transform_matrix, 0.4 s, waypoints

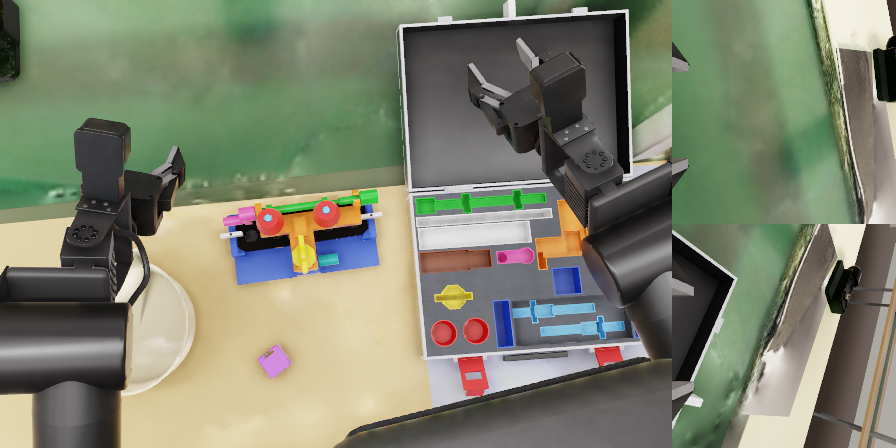R 458 -218 167, 89 14 -43, 23 -96 16, 59. L 442 234 151, 72 -20 -66, -35 -93 -10, 59. Camera 190 50 904, 15 -3 -99, -22 -98 0
right matrix: 0.385 0.228 0.894 0.458 0.241 -0.960 0.141 -0.218 0.891 0.161 -0.425 0.167; gripper: 0.059
left matrix: 0.600 -0.348 0.721 0.442 -0.304 -0.932 -0.198 0.234 0.740 -0.100 -0.665 0.151; gripper: 0.059

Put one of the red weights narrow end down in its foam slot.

right matrix: 0.011 0.277 0.961 0.430 0.510 -0.828 0.233 -0.208 0.860 0.488 -0.150 0.186; gripper: 0.053
left matrix: 0.457 -0.701 0.548 0.408 -0.672 -0.676 -0.303 0.208 0.583 -0.229 -0.780 0.174; gripper: 0.053
